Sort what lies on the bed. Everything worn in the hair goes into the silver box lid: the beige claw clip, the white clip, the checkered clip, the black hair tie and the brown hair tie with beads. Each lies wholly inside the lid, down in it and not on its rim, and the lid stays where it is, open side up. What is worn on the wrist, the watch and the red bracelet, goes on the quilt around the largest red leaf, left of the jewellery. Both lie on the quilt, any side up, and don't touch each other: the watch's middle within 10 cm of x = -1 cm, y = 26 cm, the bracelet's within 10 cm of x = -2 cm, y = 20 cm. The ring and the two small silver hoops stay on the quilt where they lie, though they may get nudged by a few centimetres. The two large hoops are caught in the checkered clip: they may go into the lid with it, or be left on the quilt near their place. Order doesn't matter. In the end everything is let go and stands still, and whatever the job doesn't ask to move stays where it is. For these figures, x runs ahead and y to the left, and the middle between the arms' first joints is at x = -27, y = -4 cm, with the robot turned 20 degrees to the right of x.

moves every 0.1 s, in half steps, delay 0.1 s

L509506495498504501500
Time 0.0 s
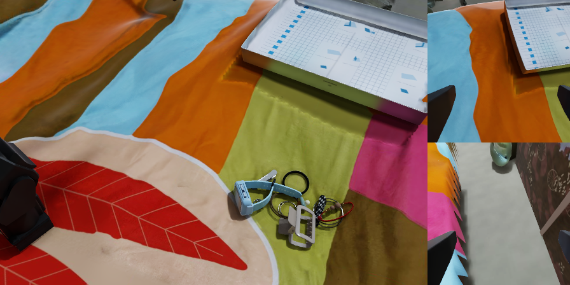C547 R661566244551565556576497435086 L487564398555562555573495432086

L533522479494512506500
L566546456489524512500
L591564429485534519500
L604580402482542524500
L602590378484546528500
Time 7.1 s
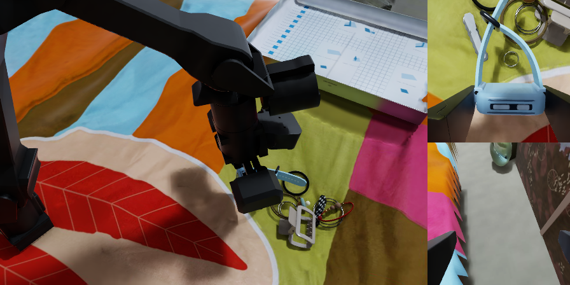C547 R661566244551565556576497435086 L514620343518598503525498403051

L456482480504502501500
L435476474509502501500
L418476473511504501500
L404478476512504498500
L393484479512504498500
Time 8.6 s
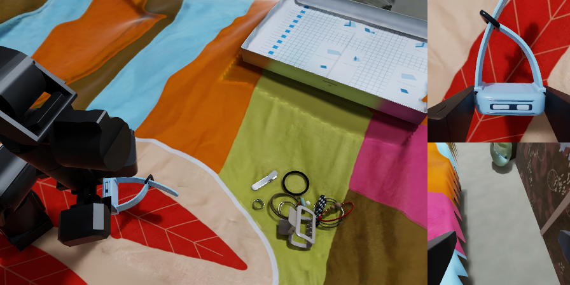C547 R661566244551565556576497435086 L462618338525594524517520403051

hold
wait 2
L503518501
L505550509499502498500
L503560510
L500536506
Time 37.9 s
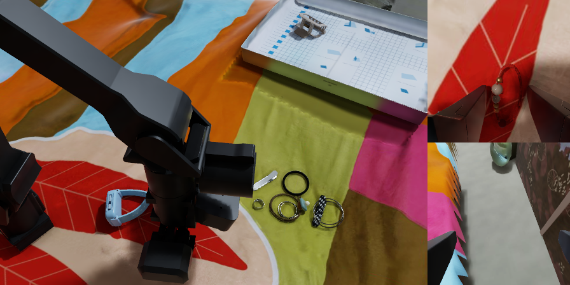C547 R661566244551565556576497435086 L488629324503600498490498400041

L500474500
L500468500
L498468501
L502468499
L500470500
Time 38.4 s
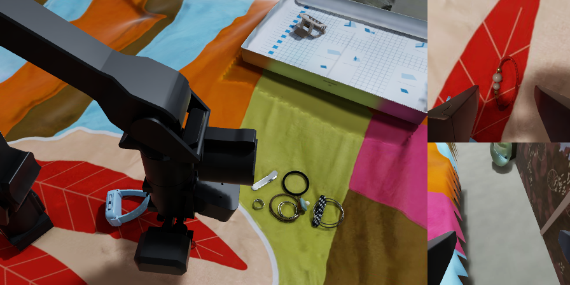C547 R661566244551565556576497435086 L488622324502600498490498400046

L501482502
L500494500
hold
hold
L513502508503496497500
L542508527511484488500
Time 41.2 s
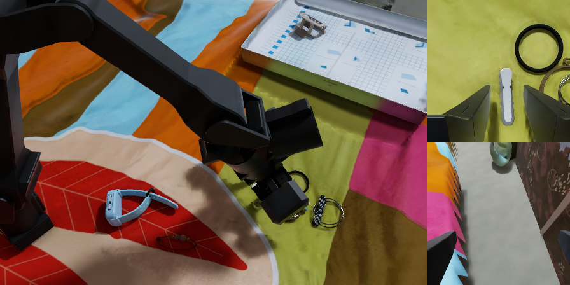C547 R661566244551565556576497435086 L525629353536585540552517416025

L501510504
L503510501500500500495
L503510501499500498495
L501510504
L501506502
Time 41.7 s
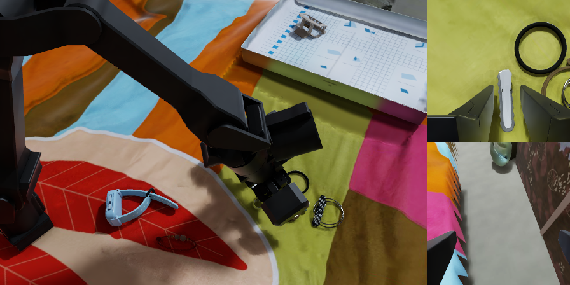C547 R661566244551565556576497435086 L526631354537584539552517416022

hold
hold
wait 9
L500502500500500500495
L500502500500500500495
L500500500500500500495
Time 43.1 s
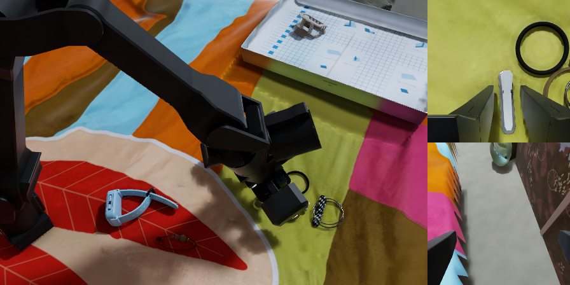C547 R661566244551565556576497435086 L526631354536584539552517416013

L500500500500500500495
L500500500500500500495
L500500500500500500495
L500502500501500502495
L500500500500500500495
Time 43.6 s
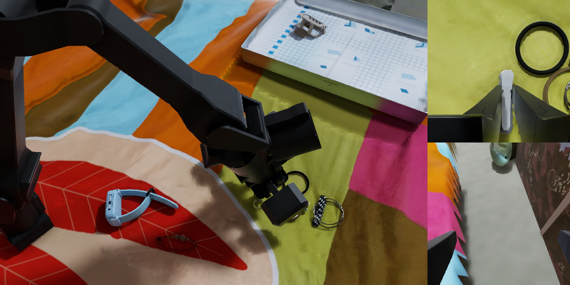C547 R661566244551565556576497435086 L526631354536584539552517416007

L500500500500500500495
L500500500500500500495
L500500500500500500495
L500486500500500500507
L500476500
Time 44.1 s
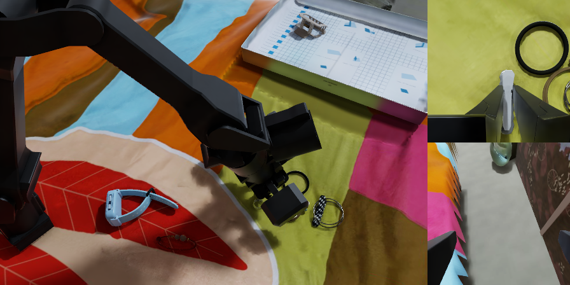C547 R661566244551565556576497435086 L526631354536585539551517416007

L502468499
L502468499
L500468500
L502480499
L501492502
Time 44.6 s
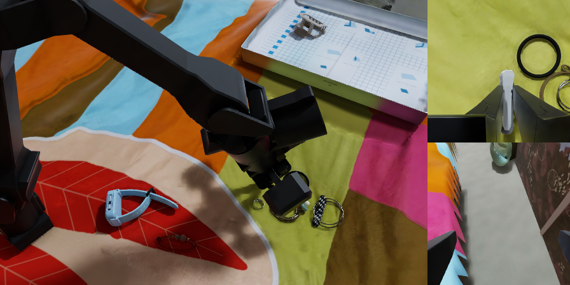C547 R661566244551565556576497435086 L526624354536585539551517416007

hold
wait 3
L509496501
L528484508498502494500
L556460518494504489500
L577442530493508485500
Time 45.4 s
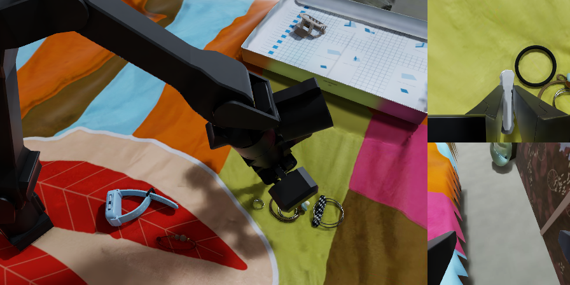C547 R661566244551565556576497435086 L530622355538584538551515415007

L593426542491510480500
L596412552493512477500
L594404560495514477500
L586396565499514475500
L574396569500514475500
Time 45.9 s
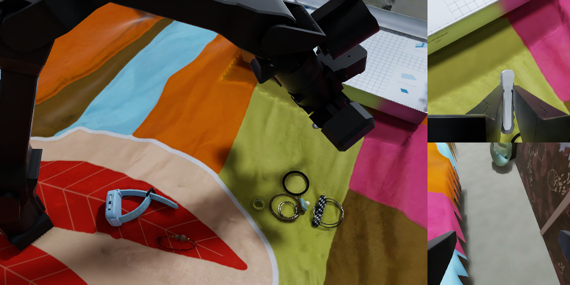C547 R661566244551565556576497435086 L555600369558577527543500410007

L558404564503512476500
L543416556504512478500
L528436544505510484500
L517462526503506491500
L507484510
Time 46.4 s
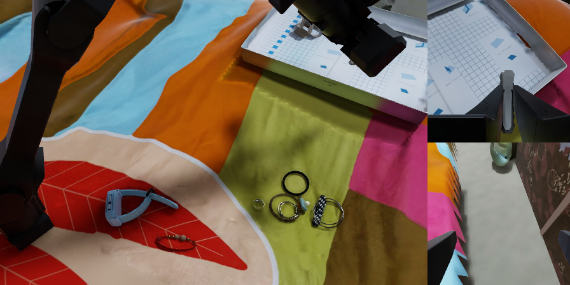C547 R661566244551565556576497435086 L565583382571566524535496406007

hold
hold
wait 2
L514524510499498503500
L543576537498496507500
L561622554497494511500
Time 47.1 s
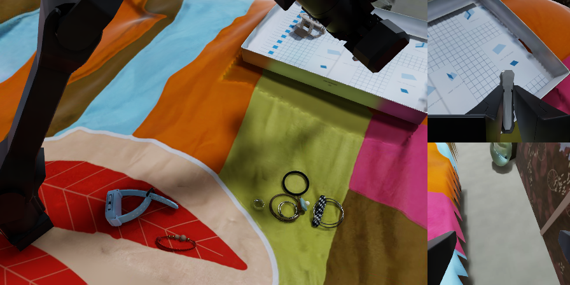C547 R661566244551565556576497435086 L568586384571566524535496406007

L547614550497494511500
L520556525498496507500
L506506505
L501494497
hold
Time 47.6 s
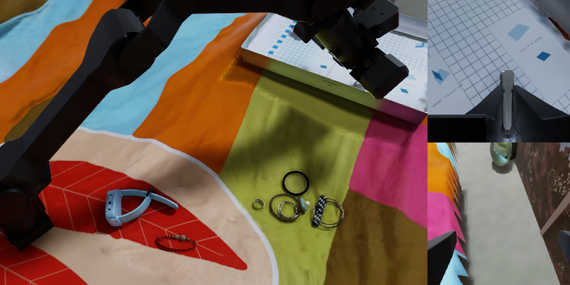C547 R661566244551565556576497435086 L575603391566571524538496408007

hold
hold
hold
L497498499500500500514
L496496499500500500513
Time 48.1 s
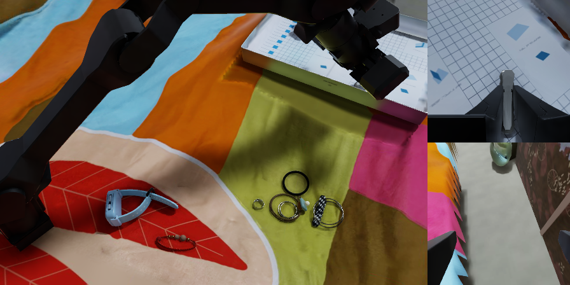C547 R661566244551565556576497435086 L575603391566571524538496408012

L497498499500500500508
hold
hold
hold
L486484483498502501500
L454446445497508505500
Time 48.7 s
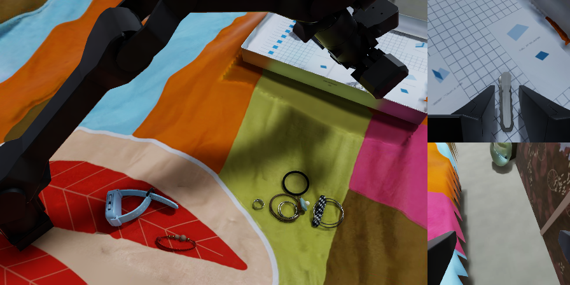C547 R661566244551565556576497435086 L574602390566571524538496408020

L422420418497510509500
L429430426498510507500
L464470465
L490498495
hold
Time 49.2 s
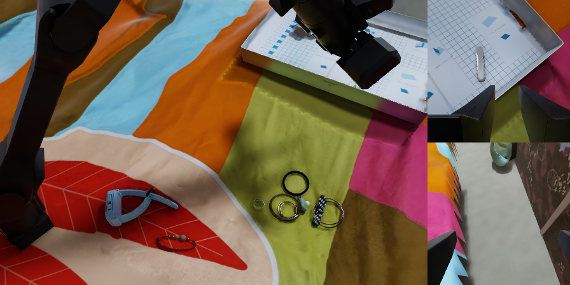C547 R661566244551565556576497435086 L562589378564574519533496406020

hold
hold
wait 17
L498510494501498504500
L490536476504498511500
L475572455507498521500
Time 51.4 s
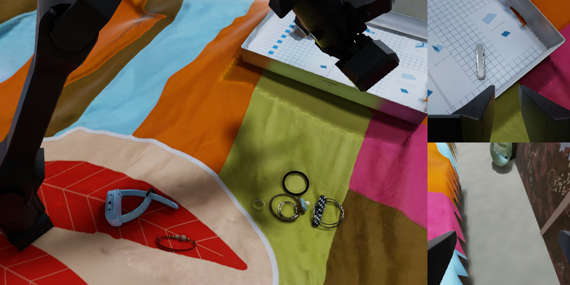C547 R661566244551565556576497435086 L561590377563575520533497406020

L458604440512500530500
L441616433517500534500
L427616433522502537500
L419606437526502536500
L419586450524504530500
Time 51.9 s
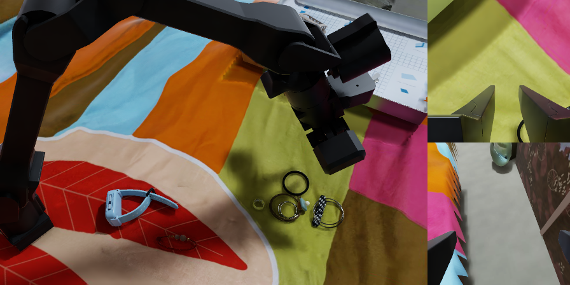C547 R661566244551565556576497435086 L547615361541586531529519406020

L432562463520504523500
L456538480513502515500
L483514493506502505500
L496502499
hold
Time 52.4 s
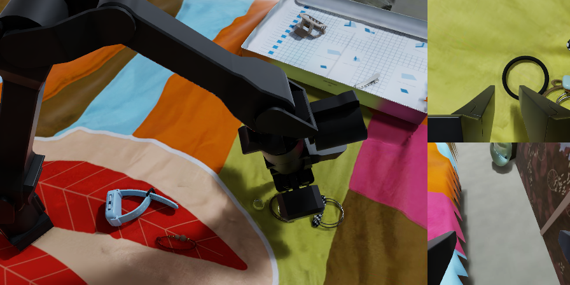C547 R661566244551565556576497435086 L535625354530586540523534409020

hold
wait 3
L501506504501500502495
L504510505499498503495
L505510503
L504508505
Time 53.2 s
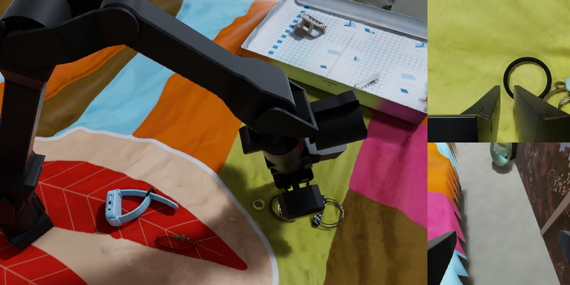C547 R661566244551565556576497435086 L535626355529587540523534409012

L504508505
L503510503
L503508503498500501500
L503508503
L504508505
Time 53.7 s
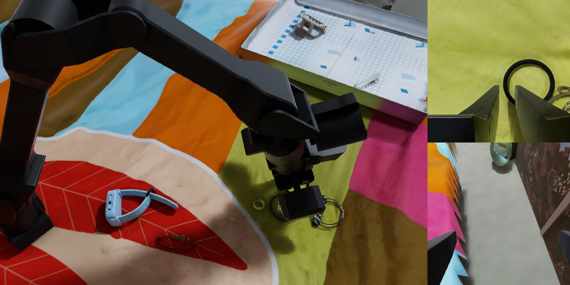C547 R661566244551565556576497435086 L536628356529587539524533409013

L504508505498500501500
L503508503
L503510503
L504508505499500503500
L503508503
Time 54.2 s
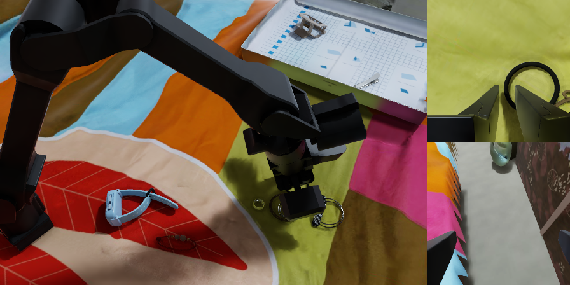C547 R661566244551565556576497435086 L536630357528588538523533408013

L501502502
L501500502
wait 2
L500500500499500498495
L500500500500500500495
L499500498500500500495
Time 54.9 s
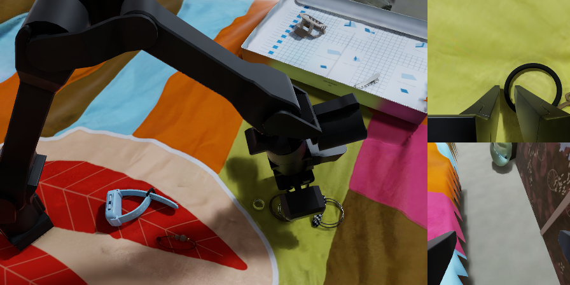C547 R661566244551565556576497435086 L537631357528588538523532408009

L502498499500500500495
L500500500500500500495
hold
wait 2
L500490500500500500507
L500476500
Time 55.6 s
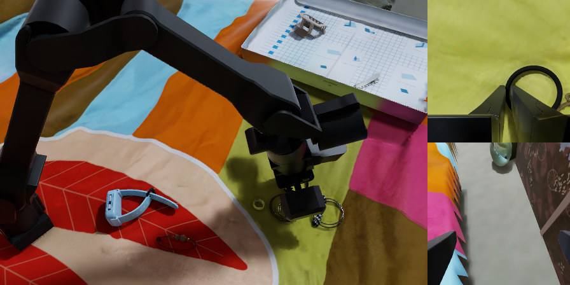C547 R661566244551565556576497435086 L537631357528588538523532408004

L500468500
L502468499
L502470499
L500480500
L500492500
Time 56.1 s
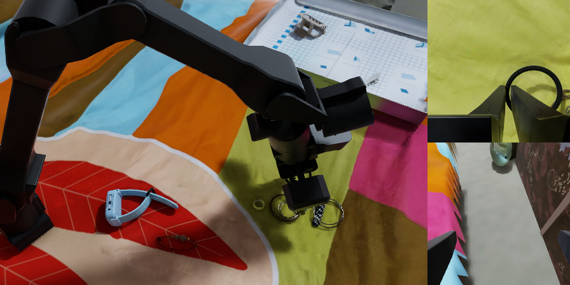C547 R661566244551565556576497435086 L537624357528588538523532408004

hold
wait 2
L509490508497498497500
L531458526491494486500
L554416550485492471500
L565376574479490459500
